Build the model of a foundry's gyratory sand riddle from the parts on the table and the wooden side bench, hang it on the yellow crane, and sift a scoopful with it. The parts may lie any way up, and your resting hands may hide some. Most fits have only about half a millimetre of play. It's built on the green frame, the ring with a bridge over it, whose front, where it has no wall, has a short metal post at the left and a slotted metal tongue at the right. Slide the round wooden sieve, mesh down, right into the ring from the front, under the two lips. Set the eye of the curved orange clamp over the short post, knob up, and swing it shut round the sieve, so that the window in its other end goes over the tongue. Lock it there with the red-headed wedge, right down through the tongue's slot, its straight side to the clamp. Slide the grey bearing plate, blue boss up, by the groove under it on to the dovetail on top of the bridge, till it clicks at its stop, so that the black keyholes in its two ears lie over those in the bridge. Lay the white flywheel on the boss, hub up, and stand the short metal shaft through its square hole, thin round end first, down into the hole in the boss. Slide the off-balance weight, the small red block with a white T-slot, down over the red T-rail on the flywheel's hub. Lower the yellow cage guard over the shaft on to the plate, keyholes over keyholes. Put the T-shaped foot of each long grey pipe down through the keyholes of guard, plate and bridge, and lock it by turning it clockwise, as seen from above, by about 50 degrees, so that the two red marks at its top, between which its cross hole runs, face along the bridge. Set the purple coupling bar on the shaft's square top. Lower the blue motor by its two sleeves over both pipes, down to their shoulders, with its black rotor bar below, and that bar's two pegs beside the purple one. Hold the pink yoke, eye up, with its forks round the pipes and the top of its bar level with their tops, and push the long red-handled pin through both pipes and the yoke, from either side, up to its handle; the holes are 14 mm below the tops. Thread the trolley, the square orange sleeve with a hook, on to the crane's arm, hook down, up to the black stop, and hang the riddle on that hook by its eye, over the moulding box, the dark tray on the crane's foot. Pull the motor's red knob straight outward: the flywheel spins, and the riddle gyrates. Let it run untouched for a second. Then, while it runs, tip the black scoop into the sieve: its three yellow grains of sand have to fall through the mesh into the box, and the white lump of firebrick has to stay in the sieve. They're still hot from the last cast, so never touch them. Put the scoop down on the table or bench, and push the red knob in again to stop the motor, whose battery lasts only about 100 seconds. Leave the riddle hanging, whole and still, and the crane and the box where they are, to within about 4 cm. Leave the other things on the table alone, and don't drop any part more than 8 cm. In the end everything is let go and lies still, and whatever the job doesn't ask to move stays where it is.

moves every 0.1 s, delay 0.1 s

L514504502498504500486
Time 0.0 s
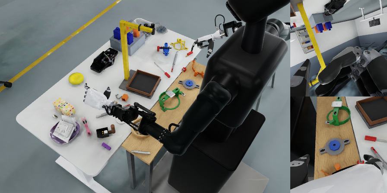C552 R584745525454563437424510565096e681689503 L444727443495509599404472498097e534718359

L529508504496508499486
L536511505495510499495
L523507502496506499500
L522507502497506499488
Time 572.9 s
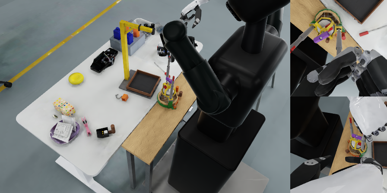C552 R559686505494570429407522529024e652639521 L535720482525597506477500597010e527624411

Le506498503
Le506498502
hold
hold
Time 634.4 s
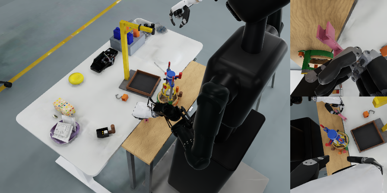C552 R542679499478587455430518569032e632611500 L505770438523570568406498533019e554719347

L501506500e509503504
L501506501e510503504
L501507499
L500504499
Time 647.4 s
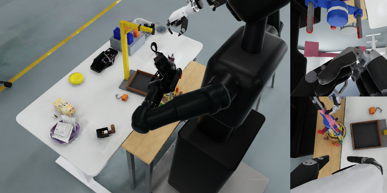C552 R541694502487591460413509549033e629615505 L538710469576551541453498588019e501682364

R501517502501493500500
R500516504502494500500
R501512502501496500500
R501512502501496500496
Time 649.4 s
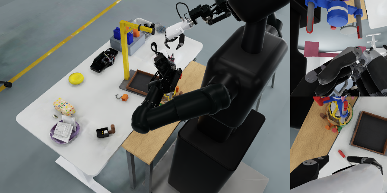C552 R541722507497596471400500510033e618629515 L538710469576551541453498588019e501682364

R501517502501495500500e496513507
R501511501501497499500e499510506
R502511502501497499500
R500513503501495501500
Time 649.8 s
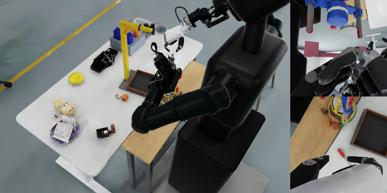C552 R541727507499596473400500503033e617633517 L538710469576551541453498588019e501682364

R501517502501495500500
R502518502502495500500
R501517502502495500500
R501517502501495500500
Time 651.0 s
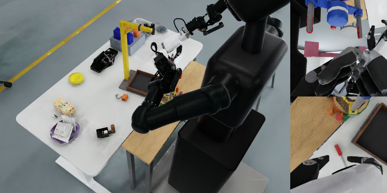C552 R541743510501598481402498482033e609644519 L538710469576551541453498588019e501682364

R502516501501496500500e501515505
R503517503501496500500
R502517502502495500500
R501517501502495500500
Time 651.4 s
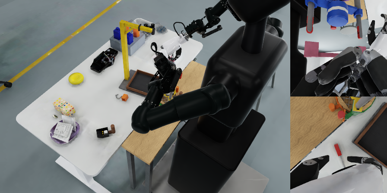C552 R541749511502599484403497475033e609650520 L538710469576551541453498588019e501682364

R501517501501495500500
R502517501501495499500e502518504
R502517502502495499500e503519504
R503518504502497500500
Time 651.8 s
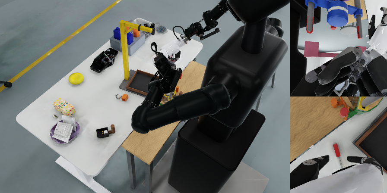C552 R540754511502599487406498467033e607656521 L538710469576551541453498588019e501682364

R502517502501496500500
R501517500501495500500
R501517501502495500500
R502517501502495500500e503520502
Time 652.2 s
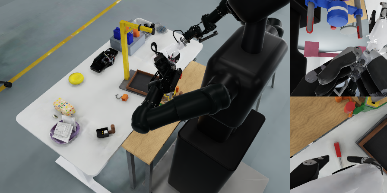C552 R541760513502599489408498462033e607662521 L538710469576551541453498588019e501682364

R501517500501495500500e505521502
R505518503501497499500
R503513501
R501510500500497500500
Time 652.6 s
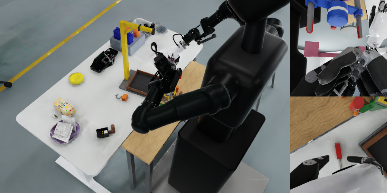C552 R541766514503600492410499456033e607668521 L538710469576551541453498588019e501682364

R501511500501496500500
R501511500501497500500e505515500
R501510499501497500500e506515501
R504512503
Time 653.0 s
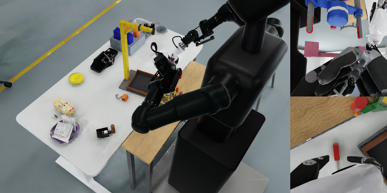C552 R540769514502600493413499451032e607672520 L538710469576551541453498588019e501682364

R503510501500499500500
R501507499500498500500
R501507499500498500500
R500506500501498500500
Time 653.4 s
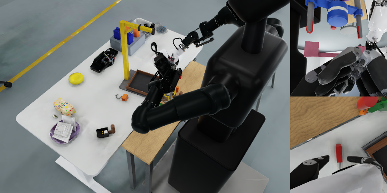C552 R541772515502600494414499450032e608676520 L538710469576551541453498588019e501682364

R501506499e505511500
R500506499500498500500e506511500
R505508502
R502507501500499500500
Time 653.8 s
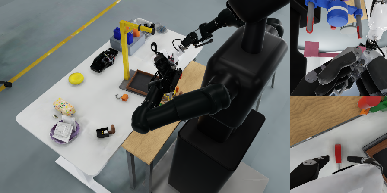C552 R541774515502600495415499447032e609679520 L538710469576551541453498588019e501682364

R500506499501498500500
R500506499
R501505499500498500500e504509499
R501506499e505511499
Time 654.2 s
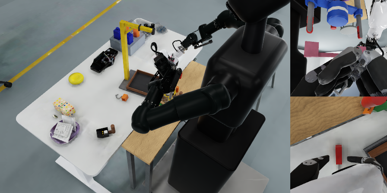C552 R540776515502600496416499445032e608681519 L538710469576551541453498588019e501682364

R504508501500499499500
R503506500
R500503499
hold
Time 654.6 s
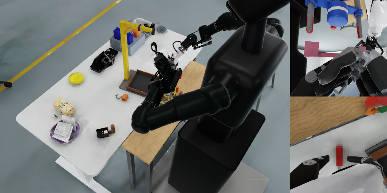C552 R541778515502600497417500444032e609684518 L538710469576551541453498588019e501682364

hold
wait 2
R501502499
R501503500
R500505500
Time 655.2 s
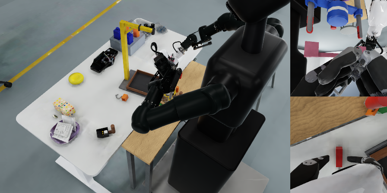C552 R541778515502600496417500444032e609685518 L538710469576551541453498588019e501682364

R500505499
R500505498
R501505499
R501505500
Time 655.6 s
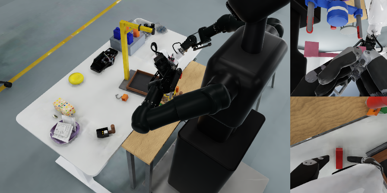C552 R541780515502600497417500444032e609686517 L538710469576551541453498588019e501682364

R500505500
R500505499e504509498
R500505498e505509498
R504507500
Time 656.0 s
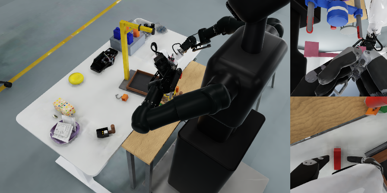C552 R540781515502600496417499444032e609689516 L538710469576551541453498588019e501682364

R502506500
R501505500
R500505499
R500505499
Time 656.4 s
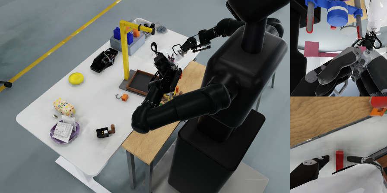C552 R541784515502600497417500444032e609691515 L538710469576551541453498588019e501682364

R500505499
R500503499
hold
hold
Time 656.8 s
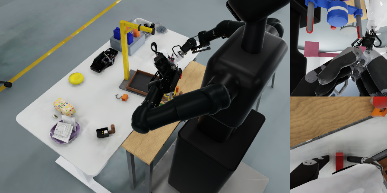C552 R541785515502600496417500444032e609692514 L538710469576551541453498588019e501682364

hold
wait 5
R500500500500500500469
R500500500500500500469
R500500500500500500491
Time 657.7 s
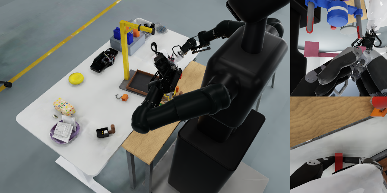C552 R541785515502600496417500444012e609692514 L538710469576551541453498588019e501682364

R501500500500500500491
R501500500500500500491
R501491501
R500481501
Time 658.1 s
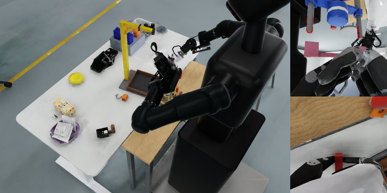C552 R541785514502600496417500444012e609691514 L538710469576551541453498588019e501682364

R499473504
R499472505
R499482505
R499493504
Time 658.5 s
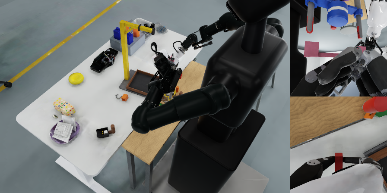C552 R541776514503600496417500444012e612684519 L538710469576551541453498588019e501682364

R500499502
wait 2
R505488509497507502491
R511476518493513504491
R511474522492517505491
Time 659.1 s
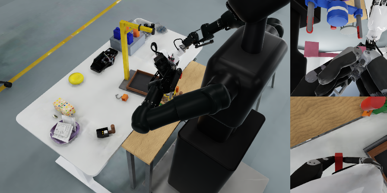C552 R542772516500600492414496449012e615682521 L538710469576551541453498588019e501682364

R508479518492517505491
R507484512491516504491
R507486511491517503491
R505486510491517503491e525501504
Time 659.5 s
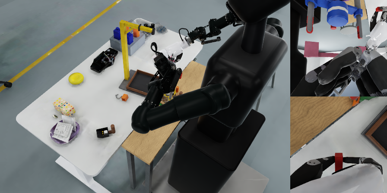C552 R544764522490598481405485472012e625678525 L538710469576551541453498588019e501682364

R505487509491516503491e525502503
R508492508490516502491
R506490507490517502491
R504488507490516502491
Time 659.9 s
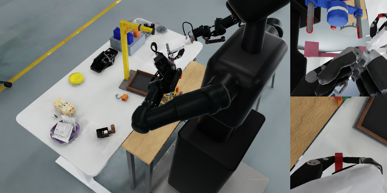C552 R545758525480594471402478498012e633677527 L538710469576551541453498588019e501682364

R504488506490516502491
R503489507490516502491
R503489506490516502491
R502490506490516501491
